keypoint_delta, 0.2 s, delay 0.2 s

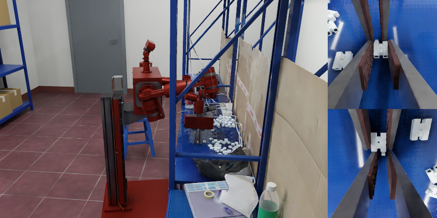R 204 788 1583, -1 100 0, 100 1 -9, 11. L 202 789 1613, -7 61 -79, -100 0 9, 16. Base. Camera 804, 0 34 94, 100 0 0

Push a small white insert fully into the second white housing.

R499500497504500501495500502 L500500500508500499492500501 B500500500
